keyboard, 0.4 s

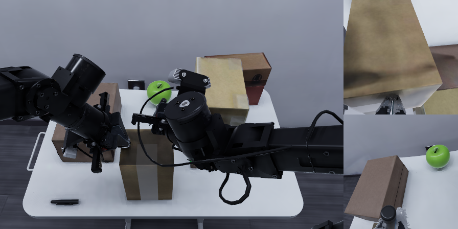R -11 440 385, -40 41 82, 87 44 20, 9. L -87 507 346, 51 85 15, -2 -17 99, 0. Camera 698, 2 76 65, 100 -2 0

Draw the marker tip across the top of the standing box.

R> f8 x9 L> f1 s1
